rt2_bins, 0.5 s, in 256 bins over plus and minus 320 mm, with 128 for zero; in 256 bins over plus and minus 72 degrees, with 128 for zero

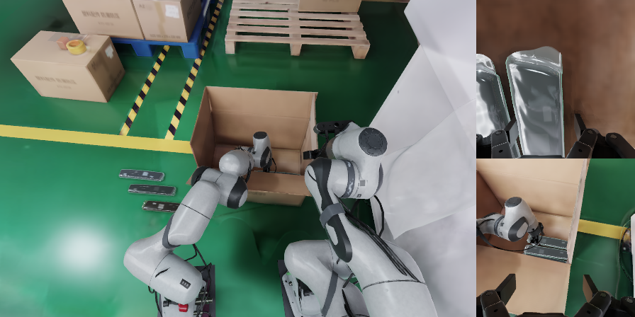R 349 -300 583, 50 2 -87, 2 -100 -1, 88. L 603 -188 34, -9 -18 -98, 98 -22 -5, 72. Camera -166 18 1354, 56 -2 -83, -6 -100 -2

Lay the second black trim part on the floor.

0 128 128 128 128 128 128 0 128 128 128 128 128 128 200
